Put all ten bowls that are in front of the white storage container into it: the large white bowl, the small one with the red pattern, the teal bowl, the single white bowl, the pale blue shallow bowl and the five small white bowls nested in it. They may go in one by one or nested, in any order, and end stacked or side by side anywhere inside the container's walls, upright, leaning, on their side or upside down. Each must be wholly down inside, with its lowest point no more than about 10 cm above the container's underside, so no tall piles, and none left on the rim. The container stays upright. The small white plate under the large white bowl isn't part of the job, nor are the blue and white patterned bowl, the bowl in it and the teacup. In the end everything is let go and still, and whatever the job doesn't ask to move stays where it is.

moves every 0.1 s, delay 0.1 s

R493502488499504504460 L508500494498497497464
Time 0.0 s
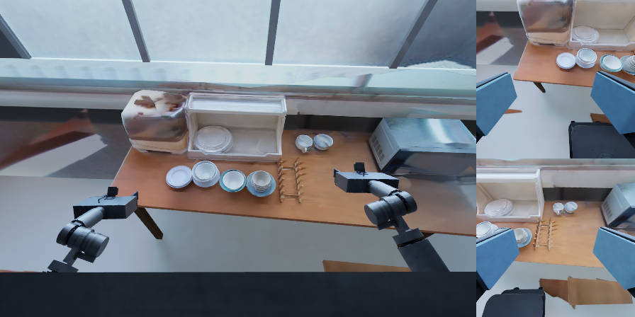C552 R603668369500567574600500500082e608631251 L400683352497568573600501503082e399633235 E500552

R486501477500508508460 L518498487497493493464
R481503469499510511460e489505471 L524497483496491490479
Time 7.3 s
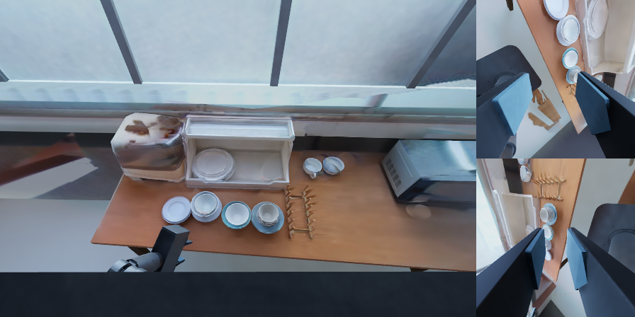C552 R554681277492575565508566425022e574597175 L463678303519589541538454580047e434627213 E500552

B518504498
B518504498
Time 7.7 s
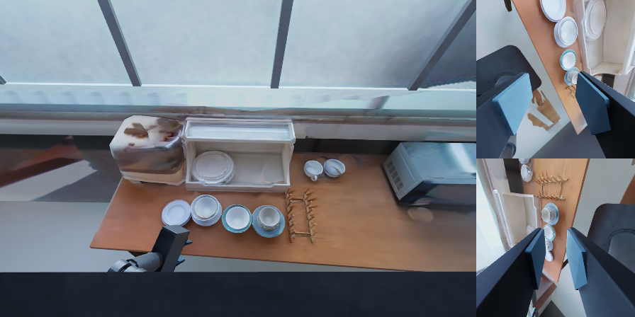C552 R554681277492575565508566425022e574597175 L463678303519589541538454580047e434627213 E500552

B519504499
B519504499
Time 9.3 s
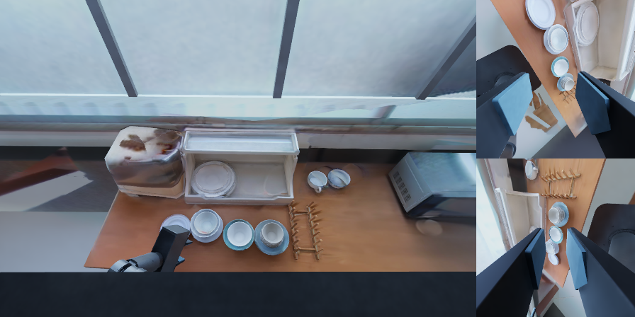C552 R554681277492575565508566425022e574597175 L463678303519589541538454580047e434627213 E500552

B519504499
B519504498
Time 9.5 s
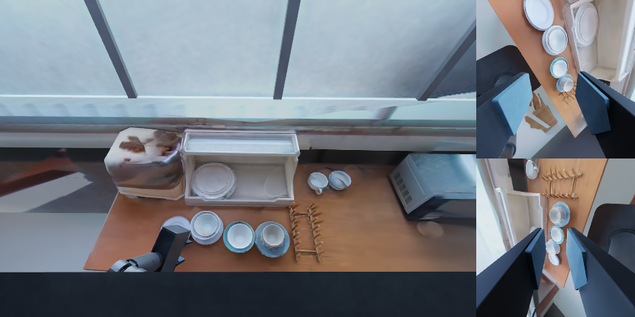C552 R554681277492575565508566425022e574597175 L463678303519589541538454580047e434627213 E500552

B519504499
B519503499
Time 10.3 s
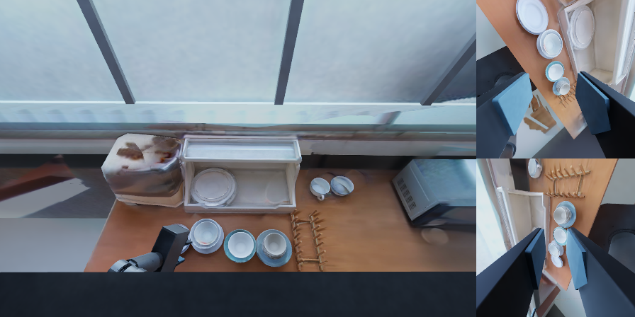C552 R554681277492575565508566425022e574597175 L463678303519589541538454580047e434627213 E500552

B519504499
B519504499
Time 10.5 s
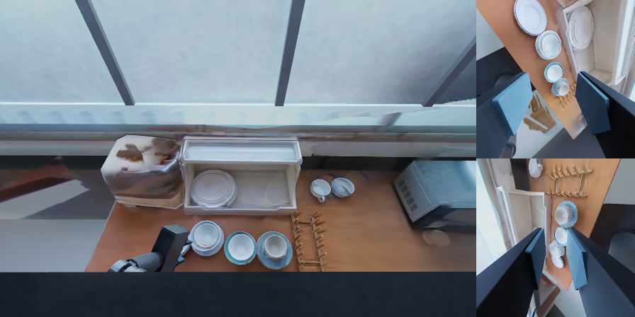C552 R554681277492575565508566425022e574597175 L463678303519589541538454580047e434627213 E500552

B519504499
B519504499
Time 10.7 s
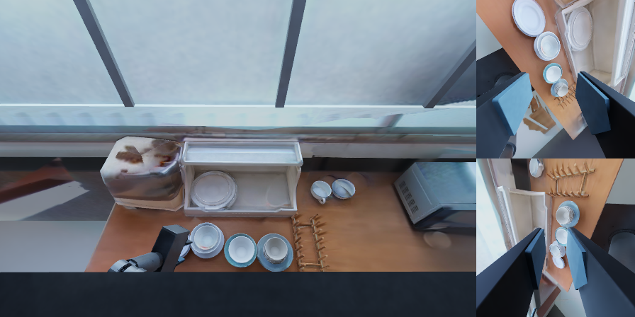C552 R554681277492575565508566425022e574597175 L463678303519589541538454580047e434627213 E500552

B519504498
B519504498
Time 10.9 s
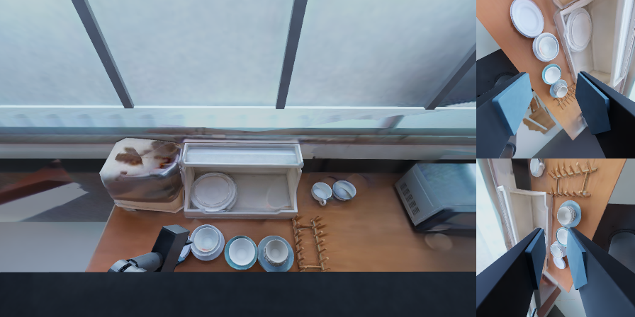C552 R554681277492575565508566425022e574597175 L463678303519589541538454580047e434627213 E500552

B519504499
B519504499
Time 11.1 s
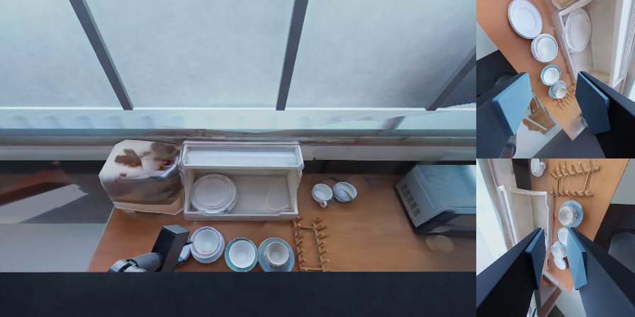C552 R554681277492575565508566425022e574597175 L463678303519589541538454580047e434627213 E500552

B519504499
B519504498
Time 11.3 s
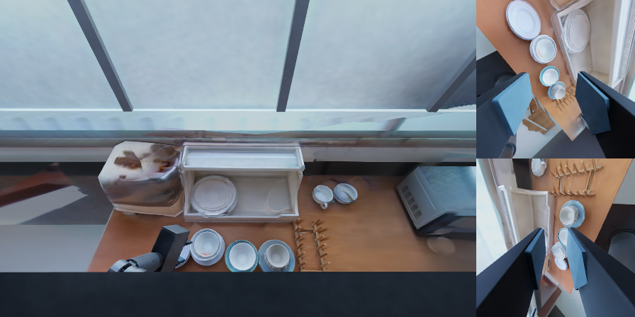C552 R554681277492575565508566425022e574597175 L463678303519589541538454580047e434627213 E500552

B519504499
B519504499
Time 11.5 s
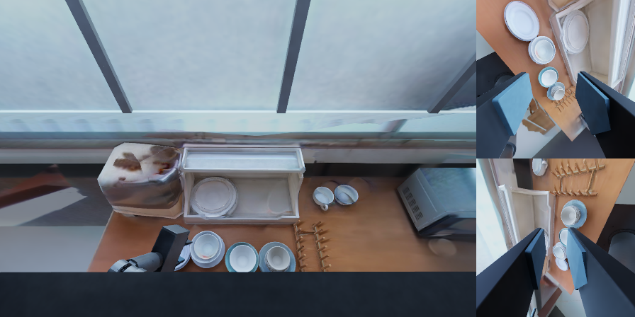C552 R554681277492575565508566425022e574597175 L463678303519589541538454580047e434627213 E500552

B519504499
B519504499
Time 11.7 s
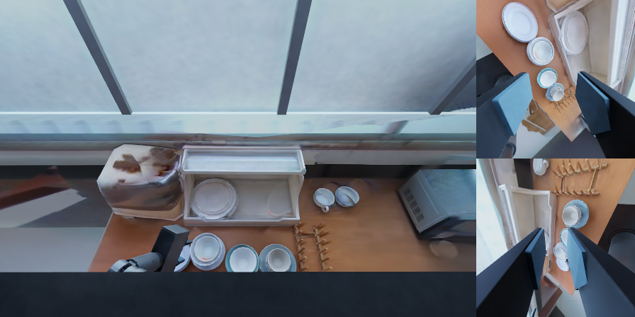C552 R554681277492575565508566425022e574597175 L463678303519589541538454580047e434627213 E500552

B519504498
B519504498
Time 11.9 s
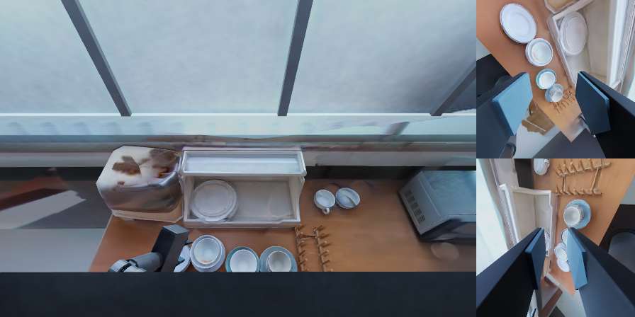C552 R554681277492575565508566425022e574597175 L463678303519589541538454580047e434627213 E500552

B518504499
B518504499
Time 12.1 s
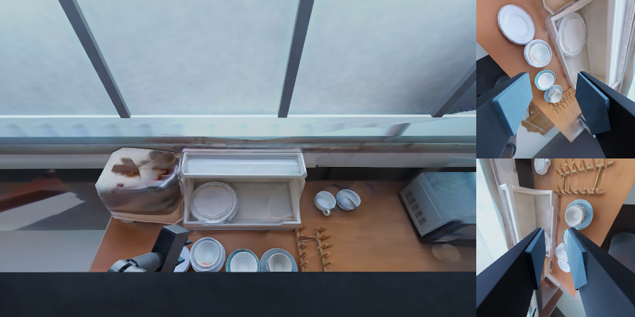C552 R554681277492575565508566425022e574597175 L463678303519589541538454580047e434627213 E500552

B514503499
B509502499
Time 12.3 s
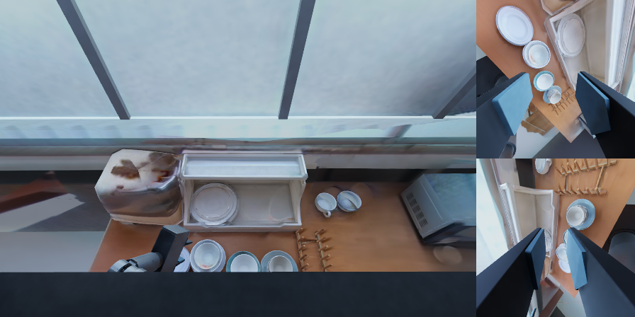C552 R554681277492575565508566425022e574597175 L463678303519589541538454580047e434627213 E500552

hold
hold
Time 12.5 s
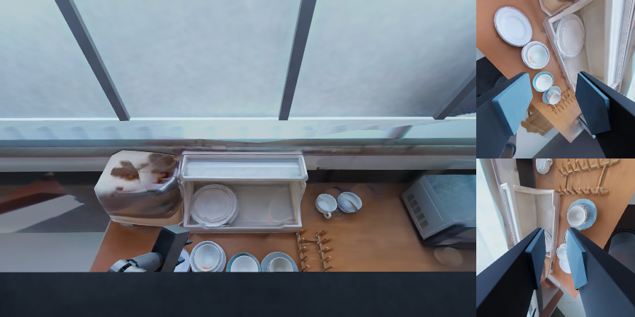C552 R554681277492575565508566425022e574597175 L463678303519589541538454580047e434627213 E500552

hold
hold
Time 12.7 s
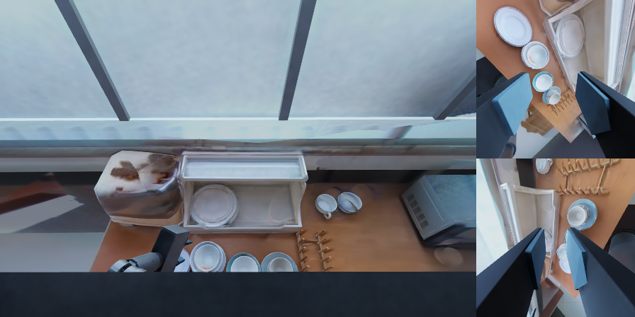C552 R554681277492575565508566425022e574598175 L463678303519589541538454580047e434628213 E500552

R500507500e501508500 L500507500e500507499
R500514500e501515500 L500514500e500514499
R500518500e500518500 L500518500e499518499
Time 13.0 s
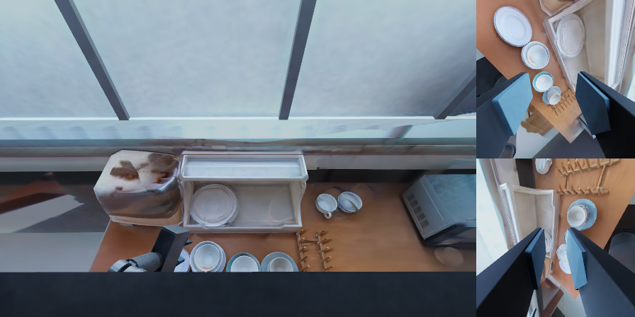C552 R554681277492575565508566425022e574597175 L463678303519589541538454580047e434627213 E500552

R500518500e500518500 L500518500e499518499
R500518500e500518500 L500518500e500518499
